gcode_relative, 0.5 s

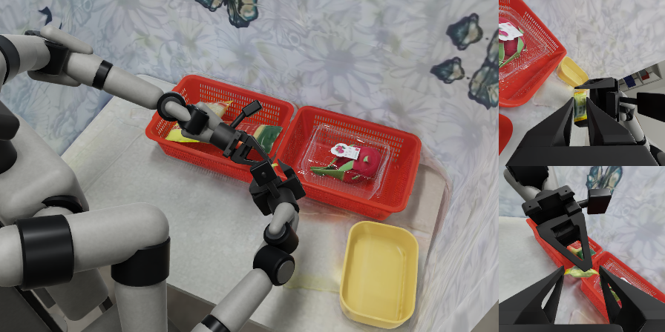R 445 -114 202, 49 85 -18, 83 -39 39, 56. L 452 -101 210, 30 -92 -26, -54 -39 75, 20. Camera -68 -577 1101, 43 44 -79, 72 -69 0

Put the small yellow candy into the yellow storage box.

T1 G91 G1 X0.3 Y-0.4 Z-0.7 A0.0 B0.2 C-0.1 S42.8
T2 G91 G1 X0.8 Y0.5 Z-0.6 A0.0 B0.0 C0.0 S15.3
